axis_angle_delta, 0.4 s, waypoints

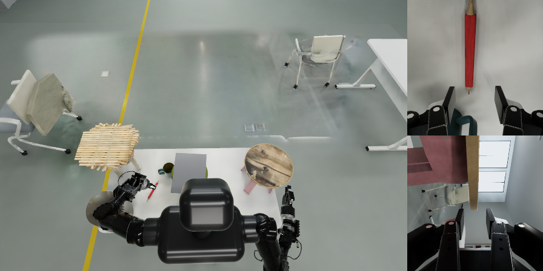R 251 -527 250, 97 -26 0, 0 0 100, 31. L 342 336 69, 23 -12 -97, 37 93 -3, 50. Camera -95 5 1431, 52 -3 -85, -2 -100 2

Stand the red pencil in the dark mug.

right position: 0.0 0.0 0.0; gripper: 3.2
left position: 0.4 -1.3 -1.5; rotation: 0.64 0.46 -0.61 4.5; gripper: 5.0
